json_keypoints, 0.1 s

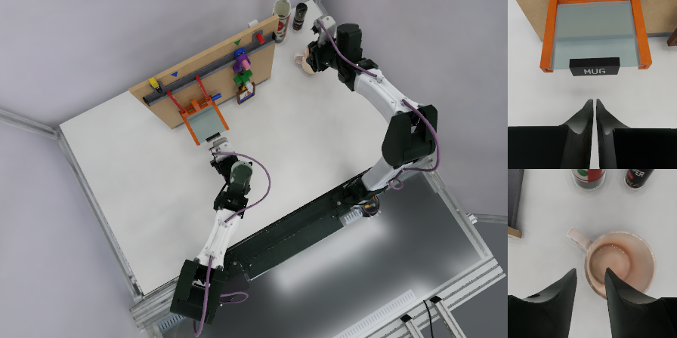R 503 -372 111, 80 8 -59, 11 -99 2, 30. L 371 70 111, 95 -1 -31, -2 -100 -3, 2. Camera 166 55 958, 10 -6 -99, -49 -87 1
{"right": {"points": [406.6, -381.5, 182.0, 500.0, -346.9, 110.5, 505.6, -396.9, 111.3]}, "left": {"points": [256.7, 71.5, 147.5, 370.7, 58.6, 110.3, 371.2, 81.0, 110.9]}}

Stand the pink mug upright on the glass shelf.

{"right": {"points": [411.5, -382.0, 167.8, 503.7, -343.0, 97.1, 511.4, -392.6, 97.6]}, "left": {"points": [275.2, 69.6, 156.9, 390.4, 56.9, 123.9, 390.7, 79.4, 123.9]}}
